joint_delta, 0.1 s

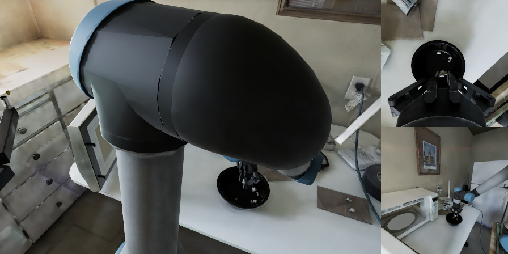R joints -196 -83 129 -136 -90 37, 443 14 99, -1 -1 -100, -80 -60 1, 23. Camera -129 -6 728, 75 28 -60, 35 -94 1

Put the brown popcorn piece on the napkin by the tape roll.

R481520480500500501499
